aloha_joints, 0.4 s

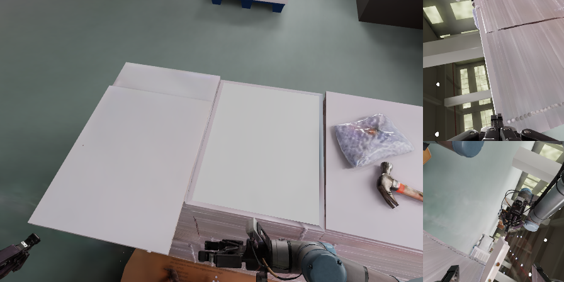R joints 80 -108 106 -20 -18 -96, 282 66 34, -11 99 -12, -48 5 88, 88. L joints 162 -104 103 -10 -171 91, 210 493 49, 89 -45 -3, 6 18 -98, 0. Camera 132 10 768, 55 12 -83, 21 -98 0
[2.820, -1.807, 1.800, -0.178, -2.991, 1.589, 0.01, 1.394, -1.893, 1.854, -0.348, -0.322, -1.675, 1.00]

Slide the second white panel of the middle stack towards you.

[2.529, -2.153, 2.033, -0.032, -3.189, 1.656, 0.00, 1.476, -1.969, 1.698, -1.036, -0.849, -1.560, 1.00]
